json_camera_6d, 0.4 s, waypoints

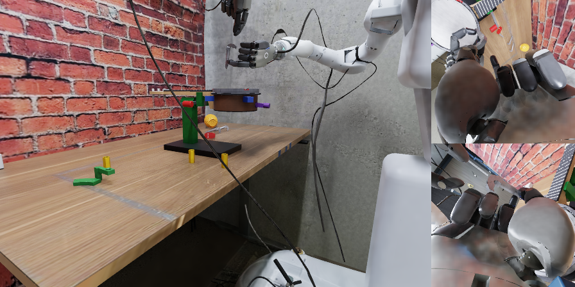R 48 -296 888, -98 -12 13, 15 -16 97, 6, tips -57 -155 224, -57 -169 224, -30 -140 134, -6 -137 139, 10 -146 127. L 67 -395 854, -35 91 24, 12 -20 97, 33, tips -60 149 218, -59 192 219, -28 153 120, -7 157 116, 12 161 110. Camera 242, 0 -98 -22
{"right": {"position": [0.048, -0.296, 0.888], "rotation": [0.094, -0.979, -0.180, 0.153, -0.164, 0.974], "gripper": 0.006, "thumb": [-0.057, -0.155, 0.224], "index": [-0.057, -0.169, 0.224], "middle": [-0.030, -0.140, 0.134], "ring": [-0.006, -0.137, 0.139], "little": [0.010, -0.146, 0.127]}, "left": {"position": [0.067, -0.395, 0.854], "rotation": [-0.927, -0.373, 0.039, 0.123, -0.205, 0.971], "gripper": 0.033, "thumb": [-0.060, 0.149, 0.218], "index": [-0.059, 0.192, 0.219], "middle": [-0.028, 0.153, 0.120], "ring": [-0.007, 0.157, 0.116], "little": [0.012, 0.161, 0.110]}}

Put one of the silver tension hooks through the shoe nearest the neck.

{"right": {"position": [0.045, -0.301, 0.877], "rotation": [0.103, -0.971, -0.214, 0.111, -0.203, 0.973], "gripper": 0.000, "thumb": [-0.058, -0.155, 0.224], "index": [-0.057, -0.168, 0.223], "middle": [-0.030, -0.140, 0.134], "ring": [-0.006, -0.137, 0.139], "little": [0.010, -0.146, 0.127]}, "left": {"position": [0.067, -0.395, 0.854], "rotation": [-0.927, -0.372, 0.039, 0.123, -0.204, 0.971], "gripper": 0.035, "thumb": [-0.060, 0.150, 0.218], "index": [-0.059, 0.192, 0.219], "middle": [-0.028, 0.153, 0.120], "ring": [-0.007, 0.157, 0.116], "little": [0.012, 0.161, 0.110]}}
